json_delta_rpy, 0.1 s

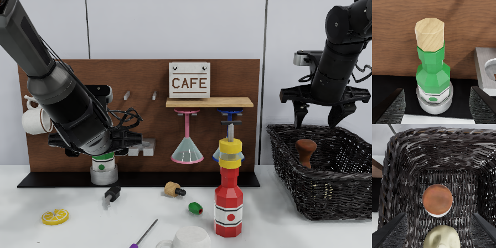R 546 -244 145, 50 1 -87, 1 -100 -1, 63. L 534 183 105, 89 7 -46, 7 -100 -2, 62. Camera -185 29 355, 96 -2 -28, -2 -100 0

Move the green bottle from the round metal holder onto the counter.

{"right": {"grip": 0.64}, "left": {"position": {"x": 4.3, "y": 0.6, "z": -1.7}, "rotation": {"roll": 0.2, "pitch": 0.0, "yaw": 0.0}, "grip": 0.61}}
